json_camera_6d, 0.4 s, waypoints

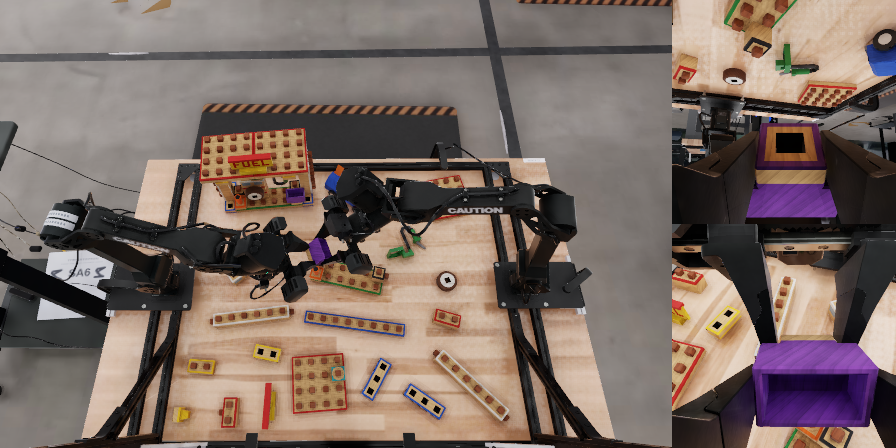R -30 58 882, -74 51 45, -34 -85 40, 51. L -52 72 893, 76 0 65, -34 -85 40, 31. Camera 1050, -1 -42 -91
{"right": {"position": [-0.030, 0.058, 0.882], "rotation": [-0.581, -0.141, -0.801, -0.343, -0.851, 0.398], "gripper": 0.051}, "left": {"position": [-0.052, 0.072, 0.893], "rotation": [-0.552, 0.523, 0.649, -0.337, -0.852, 0.401], "gripper": 0.031}}

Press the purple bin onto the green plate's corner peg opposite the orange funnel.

{"right": {"position": [-0.030, 0.058, 0.882], "rotation": [-0.580, -0.136, -0.803, -0.346, -0.852, 0.394], "gripper": 0.038}, "left": {"position": [-0.052, 0.071, 0.893], "rotation": [-0.552, 0.523, 0.650, -0.337, -0.852, 0.400], "gripper": 0.046}}
